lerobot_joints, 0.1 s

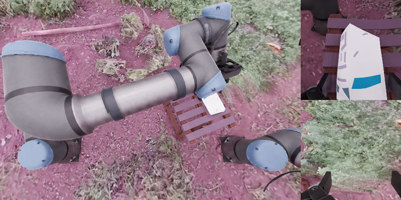R joints -73 -55 -112 -77 82 15, 375 -539 411, 46 0 -89, -2 -100 -1, 88. L joints 20 -50 55 -96 -128 88, 240 -255 245, -57 -23 -79, -36 93 0, 87. Camera 86 -6 760, 26 1 -97, 0 -100 -1
{"right_j1.pos": -73.1, "right_j2.pos": -54.6, "right_j3.pos": -112.1, "right_j4.pos": -76.7, "right_j5.pos": 82.4, "right_j6.pos": 15.5, "right_grip.pos": 100, "left_j1.pos": 20.2, "left_j2.pos": -49.6, "left_j3.pos": 54.7, "left_j4.pos": -96.1, "left_j5.pos": -127.9, "left_j6.pos": 87.9, "left_grip.pos": 100}

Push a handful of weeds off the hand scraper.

{"right_j1.pos": -73.1, "right_j2.pos": -54.6, "right_j3.pos": -112.1, "right_j4.pos": -76.7, "right_j5.pos": 82.4, "right_j6.pos": 15.5, "right_grip.pos": 100, "left_j1.pos": 20.3, "left_j2.pos": -50.0, "left_j3.pos": 50.4, "left_j4.pos": -91.4, "left_j5.pos": -127.9, "left_j6.pos": 88.0, "left_grip.pos": 100}
